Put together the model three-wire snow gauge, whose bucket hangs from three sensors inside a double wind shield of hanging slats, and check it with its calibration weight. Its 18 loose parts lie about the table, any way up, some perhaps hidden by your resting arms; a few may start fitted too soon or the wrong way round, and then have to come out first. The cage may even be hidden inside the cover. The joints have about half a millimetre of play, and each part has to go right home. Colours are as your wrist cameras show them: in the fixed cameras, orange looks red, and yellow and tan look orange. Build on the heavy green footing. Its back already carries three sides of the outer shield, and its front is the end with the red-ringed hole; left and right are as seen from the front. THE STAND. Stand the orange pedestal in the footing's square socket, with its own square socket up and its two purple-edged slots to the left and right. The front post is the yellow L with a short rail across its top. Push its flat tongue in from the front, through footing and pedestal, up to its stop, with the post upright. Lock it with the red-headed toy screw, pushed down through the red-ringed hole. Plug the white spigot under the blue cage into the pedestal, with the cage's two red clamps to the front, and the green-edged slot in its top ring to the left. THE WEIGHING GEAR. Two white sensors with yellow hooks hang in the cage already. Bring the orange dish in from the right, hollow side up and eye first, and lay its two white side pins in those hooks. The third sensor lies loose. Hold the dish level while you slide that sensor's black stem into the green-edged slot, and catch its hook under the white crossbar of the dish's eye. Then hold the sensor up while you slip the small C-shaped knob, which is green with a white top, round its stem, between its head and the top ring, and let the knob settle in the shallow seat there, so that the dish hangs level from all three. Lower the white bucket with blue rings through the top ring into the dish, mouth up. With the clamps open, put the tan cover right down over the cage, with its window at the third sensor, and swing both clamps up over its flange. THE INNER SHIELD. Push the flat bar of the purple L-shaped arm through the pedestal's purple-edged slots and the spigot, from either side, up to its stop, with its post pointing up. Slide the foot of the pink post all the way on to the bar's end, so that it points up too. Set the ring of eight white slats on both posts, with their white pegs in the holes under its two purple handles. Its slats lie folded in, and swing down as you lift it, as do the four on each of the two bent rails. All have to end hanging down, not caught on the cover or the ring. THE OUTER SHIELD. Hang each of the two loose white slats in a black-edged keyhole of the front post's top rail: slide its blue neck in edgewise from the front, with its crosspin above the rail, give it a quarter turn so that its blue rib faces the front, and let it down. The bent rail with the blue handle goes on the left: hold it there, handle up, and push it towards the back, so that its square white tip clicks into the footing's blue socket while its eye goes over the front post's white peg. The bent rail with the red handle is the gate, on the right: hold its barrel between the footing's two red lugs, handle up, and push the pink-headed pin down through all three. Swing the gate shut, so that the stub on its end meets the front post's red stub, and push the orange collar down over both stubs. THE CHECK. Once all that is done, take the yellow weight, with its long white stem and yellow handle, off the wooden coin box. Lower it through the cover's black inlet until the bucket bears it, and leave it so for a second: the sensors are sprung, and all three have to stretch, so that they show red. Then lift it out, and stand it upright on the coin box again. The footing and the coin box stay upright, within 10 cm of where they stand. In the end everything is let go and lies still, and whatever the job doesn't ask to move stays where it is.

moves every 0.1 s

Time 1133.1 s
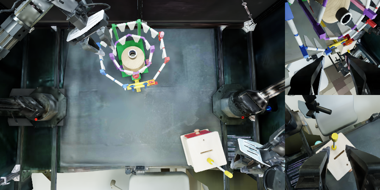C584 R577640203469570436409499542028 L469644306555577466584453529038

L490493502490489499505
L489492500488488499505
L490493500490490499500
L490492502489489499500
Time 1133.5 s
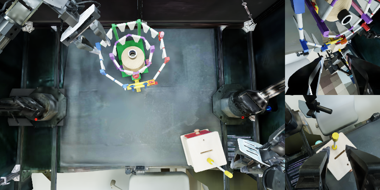C584 R577640203470571436409499542028 L466642307560572466578457545042

L489491502487487498500
L491493501489490498500
L490493502489490498500
L490492501487488498500
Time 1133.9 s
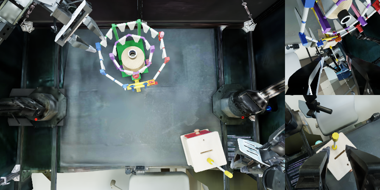C584 R577640203470571436409499542028 L463640308566567466571461559042

L491492501489490499500
L490492501489490498500
L490491501487489498500
L491492501488490498500
